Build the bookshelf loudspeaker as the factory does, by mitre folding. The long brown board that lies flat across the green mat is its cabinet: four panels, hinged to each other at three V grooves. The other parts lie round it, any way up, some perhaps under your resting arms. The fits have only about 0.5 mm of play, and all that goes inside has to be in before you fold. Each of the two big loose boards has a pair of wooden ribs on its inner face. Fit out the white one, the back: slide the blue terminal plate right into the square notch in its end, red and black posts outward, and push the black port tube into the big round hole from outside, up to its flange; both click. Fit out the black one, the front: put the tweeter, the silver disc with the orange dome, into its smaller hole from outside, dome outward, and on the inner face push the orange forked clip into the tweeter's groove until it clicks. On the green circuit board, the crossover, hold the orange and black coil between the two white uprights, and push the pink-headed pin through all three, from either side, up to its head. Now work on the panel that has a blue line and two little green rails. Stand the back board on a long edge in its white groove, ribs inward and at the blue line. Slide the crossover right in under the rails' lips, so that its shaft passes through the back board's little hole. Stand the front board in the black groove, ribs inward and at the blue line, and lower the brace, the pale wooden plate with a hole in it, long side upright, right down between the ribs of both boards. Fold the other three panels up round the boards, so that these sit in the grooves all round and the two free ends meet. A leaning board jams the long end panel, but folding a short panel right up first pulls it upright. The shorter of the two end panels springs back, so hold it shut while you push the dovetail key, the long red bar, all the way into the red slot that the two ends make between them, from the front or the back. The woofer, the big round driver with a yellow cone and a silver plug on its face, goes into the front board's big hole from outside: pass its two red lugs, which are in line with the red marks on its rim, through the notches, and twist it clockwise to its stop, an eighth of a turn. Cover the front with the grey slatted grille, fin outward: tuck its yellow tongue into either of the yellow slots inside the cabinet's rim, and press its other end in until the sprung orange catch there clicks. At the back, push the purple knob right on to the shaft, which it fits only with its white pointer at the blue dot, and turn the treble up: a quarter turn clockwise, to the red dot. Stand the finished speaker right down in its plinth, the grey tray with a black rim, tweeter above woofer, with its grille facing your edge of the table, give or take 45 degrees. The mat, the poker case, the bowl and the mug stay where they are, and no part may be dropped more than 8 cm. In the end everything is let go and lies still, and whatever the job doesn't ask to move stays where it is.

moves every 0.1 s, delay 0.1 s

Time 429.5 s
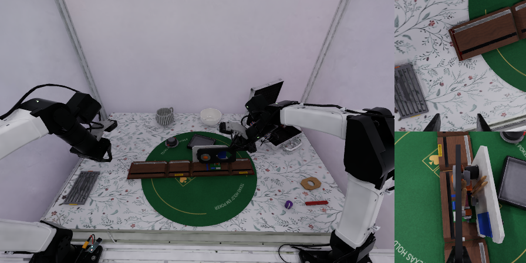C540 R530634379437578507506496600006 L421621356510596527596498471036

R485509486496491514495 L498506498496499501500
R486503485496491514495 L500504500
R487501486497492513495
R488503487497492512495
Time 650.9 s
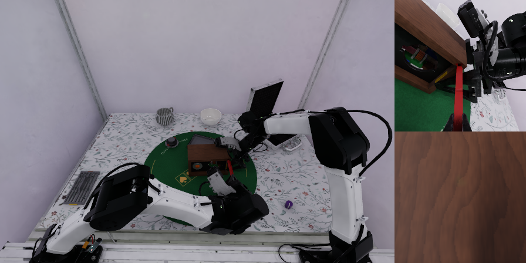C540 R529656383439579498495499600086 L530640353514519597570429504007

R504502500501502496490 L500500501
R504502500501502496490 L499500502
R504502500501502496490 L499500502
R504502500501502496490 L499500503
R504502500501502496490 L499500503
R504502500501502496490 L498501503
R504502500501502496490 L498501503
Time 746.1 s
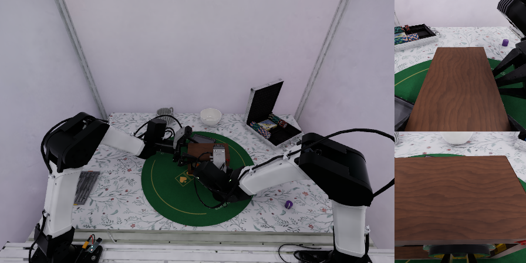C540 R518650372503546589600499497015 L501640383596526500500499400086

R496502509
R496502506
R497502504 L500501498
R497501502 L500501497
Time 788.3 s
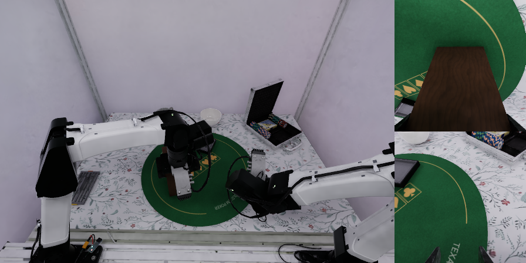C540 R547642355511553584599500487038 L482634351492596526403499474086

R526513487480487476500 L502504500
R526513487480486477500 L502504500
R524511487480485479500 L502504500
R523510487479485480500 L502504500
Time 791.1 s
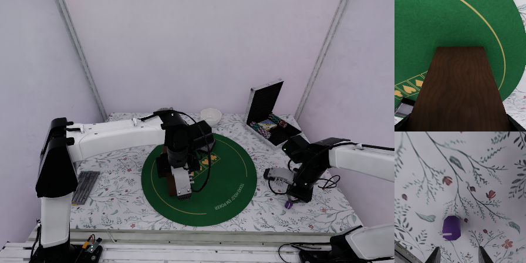C540 R583653339501600506549494587038 L482634351492596526403499474086

R499500493495500501500 L502504500
R499500494495500501500 L502504499
R499501494496500501500 L502504500
R500501495497500501500 L502504500
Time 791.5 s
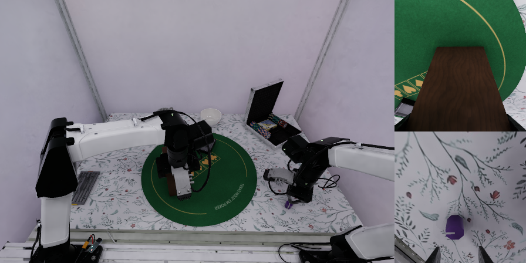C540 R583653338500600503549497587038 L482634351492596526403499474086

R500501497 L502504500
L502504499
L502504500
L502504500
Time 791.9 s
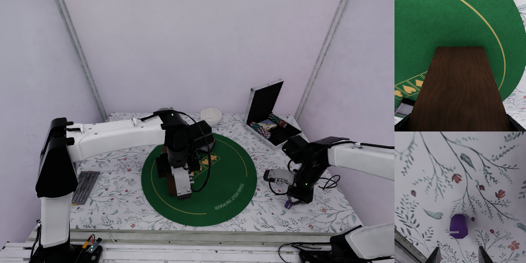C540 R583653337500600502549499587038 L482634351492596526403499474086

L502504500
R500507501 L502504500
R499513501501501499500 L502504500
R499515501 L502504500
R499517500 L502504500
R500517500 L502504500
R500517500 L502504500
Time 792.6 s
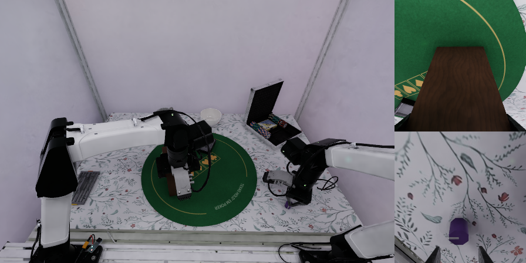C540 R583656337500600501549500587038 L482634351492596526403499474086

R500515500 L502504500
R500515500 L502504499
R500514500 L502504500
R500514500 L502504500
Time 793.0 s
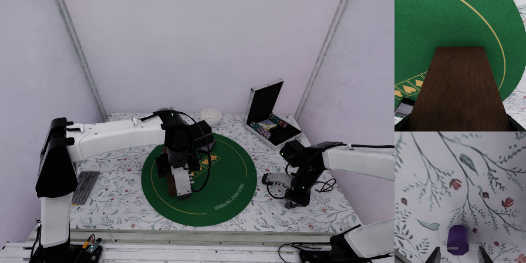C540 R583659337500600501549499587038 L482634351492596526403499474086

R500512499 L502504500
R500509499 L502504500
R501507499 L502504500
R501506498 L502504500
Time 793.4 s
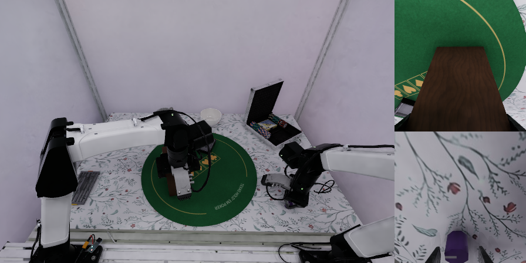C540 R582660338500600501549499587038 L482634351492596526403499474086

R501506497 L502504500
R501506497 L502504500
R501505498 L502504499
R500503500 L502504500
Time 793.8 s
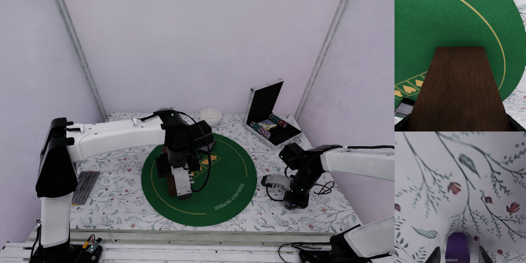C540 R583661337500600501550499587038 L482634351492596526403499474086

L502504500
L502504500
L502504500
R501500499500500499473 L502504499
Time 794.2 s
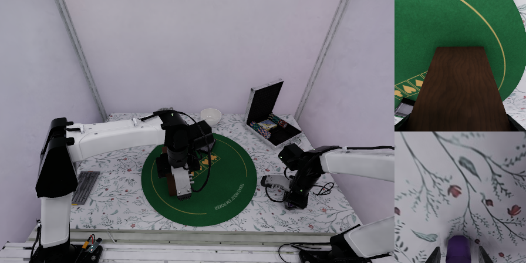C540 R582662337499600502550499587038 L482634351492596526403499474086

R501500499500500499473 L502504500
R501500499500500499482 L502504500
R501500499500500500490 L502504500
R501500499500500500490 L502504500
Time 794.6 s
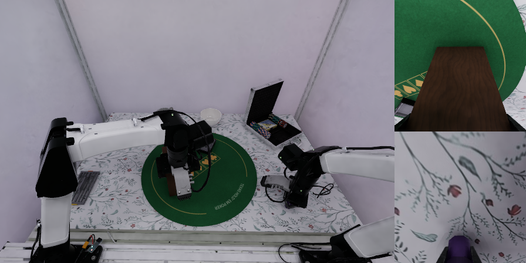C540 R582662337500600502550498587021 L482634351492596526403499474086

R501500499500500500490 L502504500
L502504500
L502504500
L502504500
L502504500
L502504500
L502504500
L502504500
L502504500
R501490499 L502504500
R501481499 L502504500
R497470501501501503490 L502504500
R492461506503502506490 L502504500
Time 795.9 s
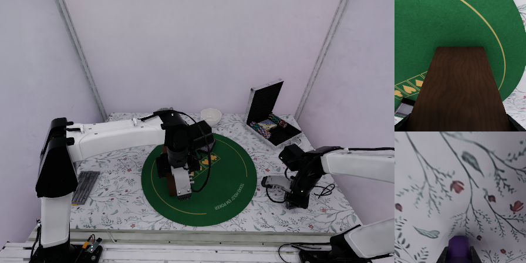C540 R583661336500600502550499587021 L482634351492596526403499474086

R481463515507504513490 L502504500
R472471518510505518490 L502504500
R466481518510506523490 L502504500
R462485521511506526490 L502503500
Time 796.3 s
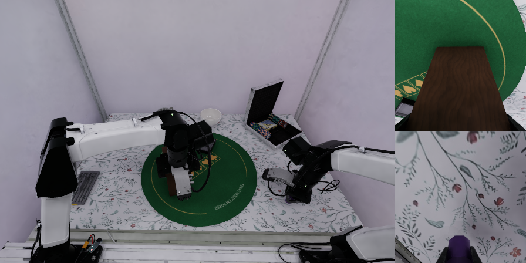C540 R580653338493599508552497586021 L482634351492596526403499474086

R458489524512505528490 L502504500
R457491525512504530490 L502504500
R455489527512503531490 L502504500
R454486530513502532490 L502504499
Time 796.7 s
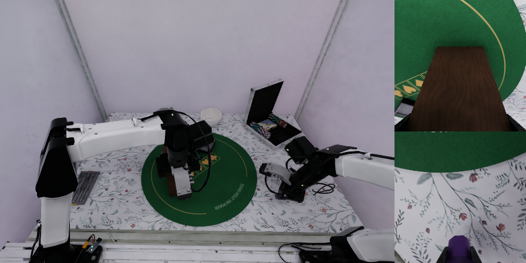C540 R570653341471594517556503583021 L482634351492596526403499474086

R452483531513501533490 L502504500
R452482532514499533490 L502504500
R451481531513497533490 L502504500
R450480531513495533490 L502504500
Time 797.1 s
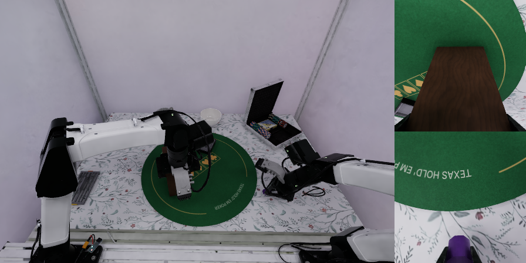C540 R560653346449583525555509583021 L482634351492596526403499474086

R449479530513493533490 L502504500
R449476530513492534490 L502504500
R449474530514490534490 L502504500
R449472530514488534490 L502504500
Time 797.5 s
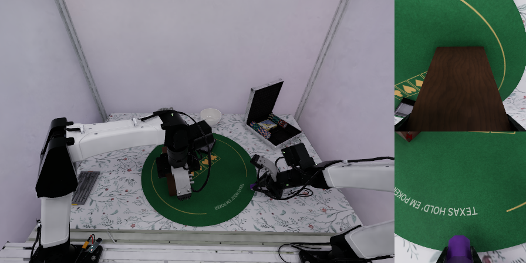C540 R551654352433569527551517584021 L482634351492596526403499474086

R448470528515486533490 L502504499
R448467526516484533490 L502504500
R448465523516482532490 L502504500
R448463524517481532490 L502504500
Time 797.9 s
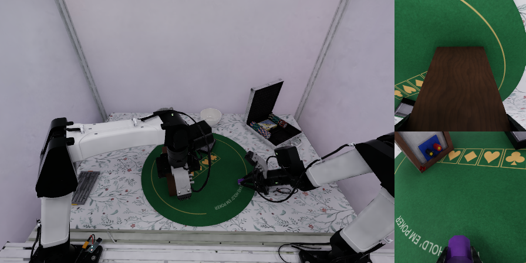C540 R539656358415548523538525589021 L482634351492596526403499474086

R448459526518479531490 L502504500
R447457527520478531490 L502504500
R449458524520476529490 L502504500
R451461519519475527490 L502504500
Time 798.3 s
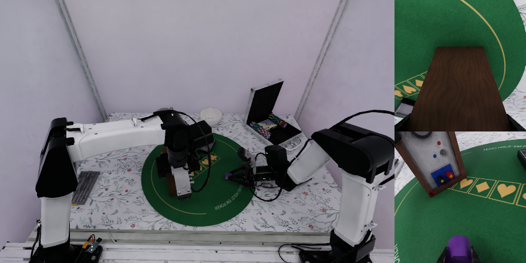C540 R526654366404526513520524595021 L482634351492596526403499474086

R453465515518474524490 L502504500
R455468513518473522490 L502504500
R456472509517473518490 L502504500
R459477505516475515490 L502504500
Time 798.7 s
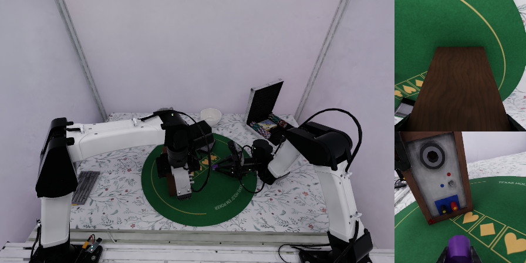C540 R513649373400507495496514599021 L482634351492596526403499474086

R468481499513479511490 L502504500
R472485495510485508490 L502504500
R477488493507489506490 L502504500
R478490495506493505490 L502504500
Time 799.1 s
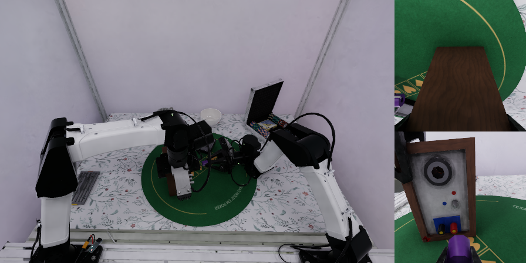C540 R504647373402501481481506598021 L482634351492596526403499474086

R481490496506494504490 L502504500
R483491498505496504490 L502504500
R485491499505497503490 L502504500
R485493499505497503490 L502503500
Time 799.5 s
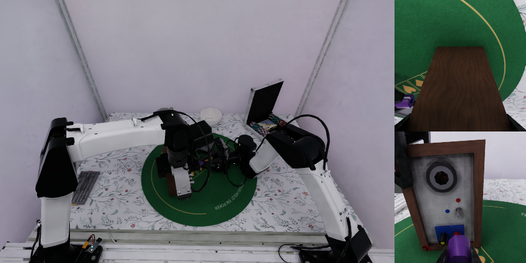C540 R500646372402500478478504597021 L482634351492596526403499474086

R485494498505498503490 L502504500
R484494499504498503490 L502504499
R486495501504499502490 L502504500
R489494503504499502490 L502504500
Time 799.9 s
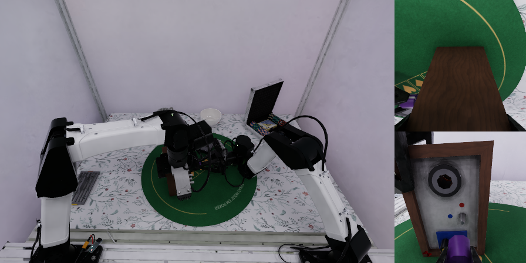C540 R498646370403499476476503597021 L482634351492596526403499474086

R491494504504500502490 L502504500
R492494504504500503490 L502504500
R493493504505500503490 L502504500
R493493504505500503490 L502504499
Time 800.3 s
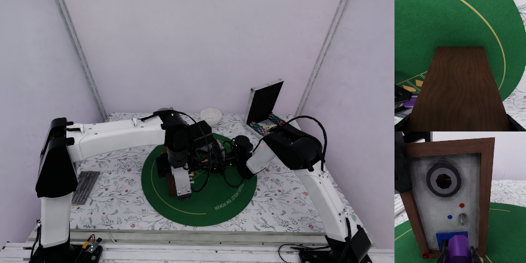C540 R497646370403500476476504597021 L482634351492596526403499474086

R494494503504500503490 L502504500
R496496502503500502490 L502504500
R498499500 L502504500
L502504500
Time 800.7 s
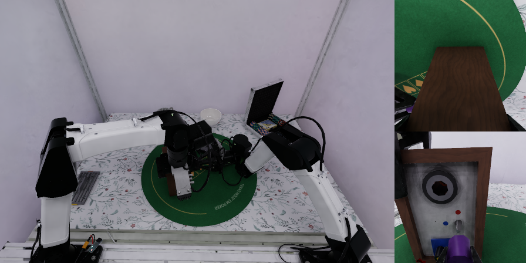C540 R496645371403499476476501597021 L482634351492596526403499474086

L502504500
L502504500
L502504500
L502504499
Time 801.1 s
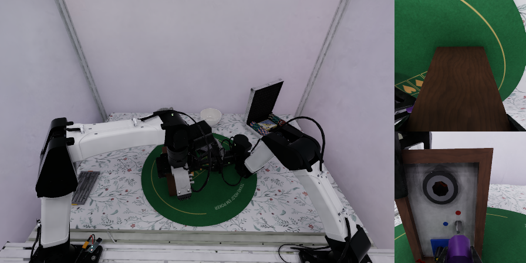C540 R496645371403498476476500597021 L482634351492596526403499474086

L502504500
L502504500
R499501499 L502504500
R497501499499500499490 L502504500
R496501498 L502504500
R495501498 L502504500
R494501498 L502504500
R493501499 L502504500
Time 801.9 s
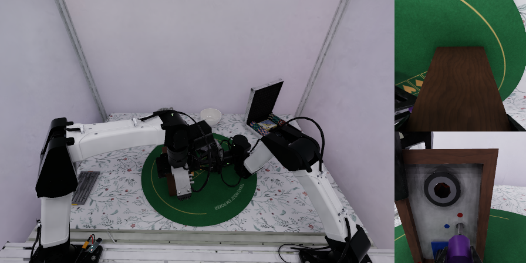C540 R494644370403498475475499597021 L482634351492596526403499474086

R495501500 L502504499
R497501501 L502504500
R499502502497501499490 L502504500
R500502503497501499490 L502504500
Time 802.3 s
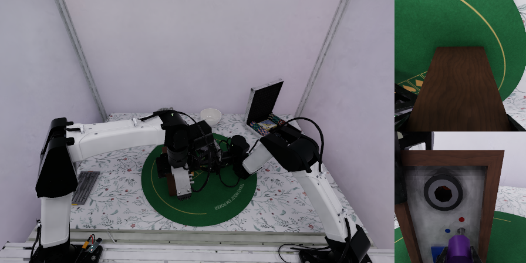C540 R493644370403498475475499597021 L482634351492596526403499474086

R500502502497501498490 L502504500
R500501502 L502504499
L502504499
L502504500
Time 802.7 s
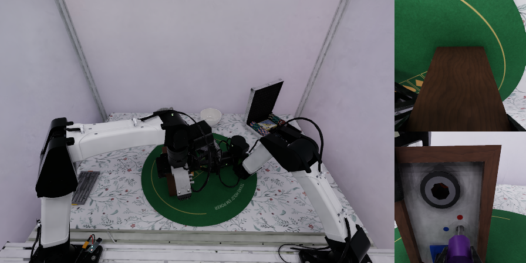C540 R493645370403499476476501597021 L482634351492596526403499474086

R500498501 L502504500
R500497500 L502504499
R500497500 L502504500
R500496500 L502504500
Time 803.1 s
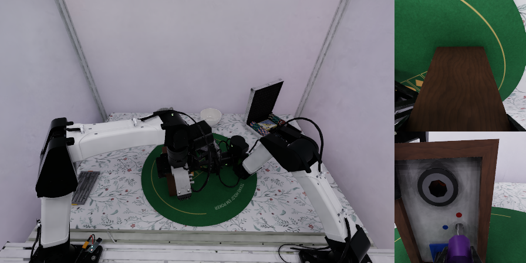C540 R493646370403499476476502597021 L482634351492596526403499474086

R500496500 L502504500
R500496500 L502504500
R500496500 L502504500
R500497500 L502504500
R500496500 L502504499
R500497500 L502504500
R500497500 L502504500
R500497500 L502504500
R500497500 L502504500
R500497500 L502504500
R500497500 L502503500
R500497500 L502504500
R500498500 L502504500
L502504500
L502503500
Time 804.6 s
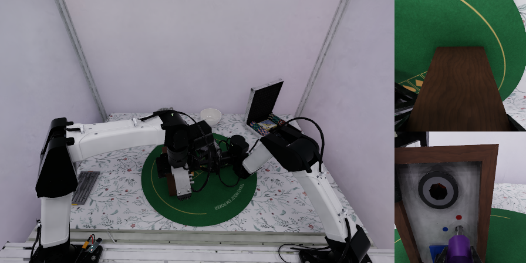C540 R493645370403499476476502597021 L482634351492596526403499474086

L502504499
L502504500
R500500500 L502504500
R500499500 L502504499
L502504500
R499498500 L502504500
L502504500
L502504499
L502504500
L502504500
L502504500
L502504500
L502504500
L502503499
L502504500
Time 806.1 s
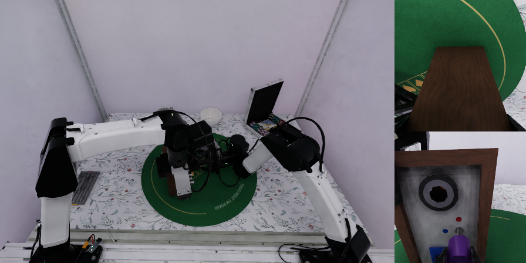C540 R493644370403499476476502597021 L482634351492596526403499474086

R499500500 L502504500
R498500500 L502504500
R497500499 L502504500
R496500499 L502504500
R497500498500501501490 L502504499
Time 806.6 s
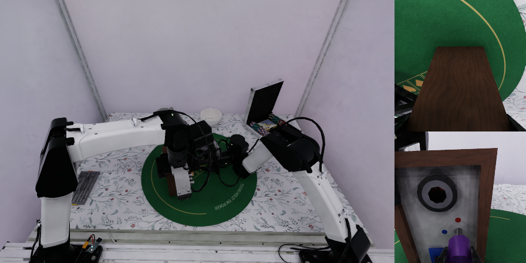C540 R492644370403499476476502597021 L482634351492596526403499474086

R497501499 L502504500
R498501499 L502503500
L502504500
L502504500
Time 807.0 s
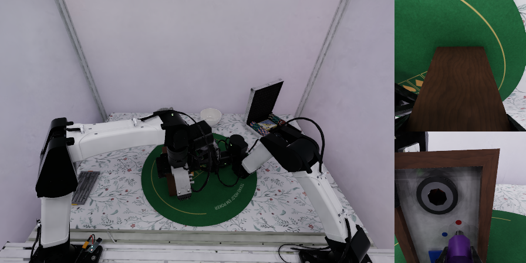C540 R491644370403499477477502597021 L482634351492596526403499474086

L502504500
L502504500
L502504499
L502504500
L502504500
L502504500
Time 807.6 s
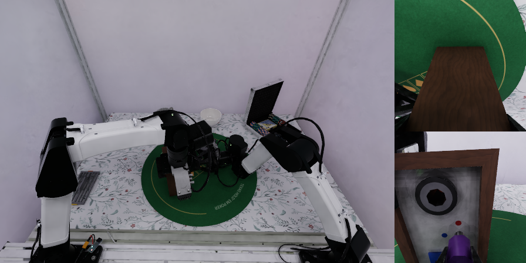C540 R491644370403499477477503597021 L482634351492596526404499474086

R499502499 L502504499
R498502498 L502504499
R497502498 L502504499
R495502498 L502504499
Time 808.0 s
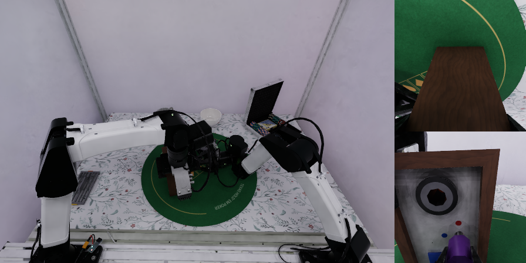C540 R491644370403498477477502597021 L482634351492596526404499473086

R494502498 L502504499
R495502498 L502504499
R496502499 L502504499
R495502499 L502503499
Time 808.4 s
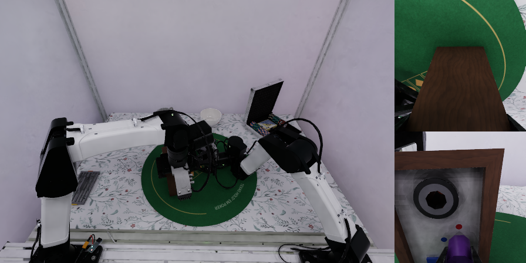C540 R490644369402498478478501598021 L482634351492596526404499473086

R495502498 L502503499
R496501499 L502503499
R497502499 L502503499
R498501499 L502503499
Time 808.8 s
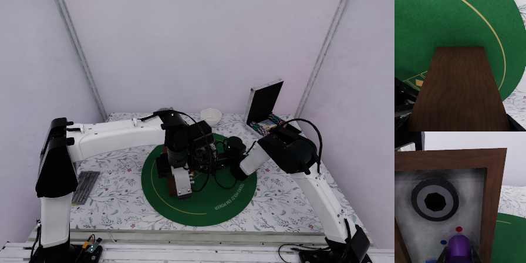C540 R489644369402498479479501598021 L482634351492596526404499473086

R498501500 L501503499
R498501500 L501503499
R498501500 L502503499
L501503499
L502503499
